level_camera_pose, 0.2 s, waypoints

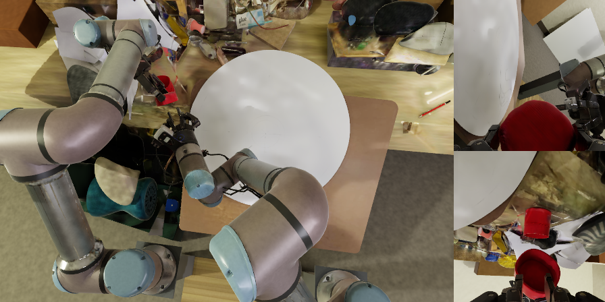R -230 793 444, -36 26 89, -91 10 -40, 28. L -267 805 511, 61 50 -61, 4 -79 -61, 85. Camera 982, -6 93 36, 100 7 0
R442698361464526589409510460028 L433701378561550439504421439085

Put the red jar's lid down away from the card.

L437694372571536440524407473044
